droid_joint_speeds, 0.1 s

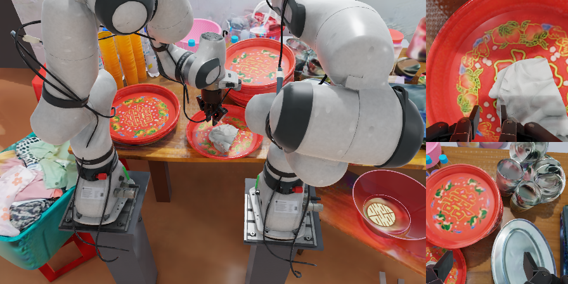R joints 0 -65 -8 -162 -6 127 -7, 352 -328 403, 51 0 -86, 4 -100 2, 89. L joints 70 -16 -124 -149 -29 155 11, 295 -41 60, 3 1 -100, -64 -77 -2, 30. Camera -641 -126 914, 69 6 -72, 8 -100 0

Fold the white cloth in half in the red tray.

[0.00, 0.00, 0.00, 0.00, 0.00, 0.00, 0.00, 0.00, -0.70, 0.77, 0.94, -0.08, 1.35, -0.10, -0.96, 0.55]
